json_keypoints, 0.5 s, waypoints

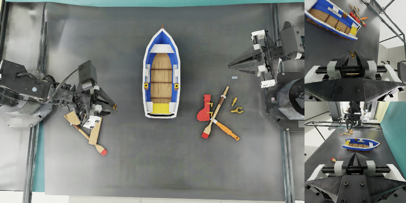R 72 -212 175, -13 93 -34, 99 14 2, 2. L -45 137 113, -11 -75 -65, -86 -25 44, 19. Camera -149 -8 816, 18 3 -98, 2 -100 -3
{"right": {"points": [87.0, -323.5, 215.5, 60.7, -213.3, 174.5, 82.9, -210.2, 174.8]}, "left": {"points": [-31.8, 226.7, 191.3, -61.3, 131.6, 121.7, -27.8, 141.5, 104.7]}}

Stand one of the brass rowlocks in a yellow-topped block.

{"right": {"points": [86.9, -323.5, 215.6, 60.5, -213.3, 174.6, 83.1, -210.1, 174.9]}, "left": {"points": [22.1, 182.3, 164.5, 8.2, 68.8, 126.7, 27.9, 69.2, 123.6]}}
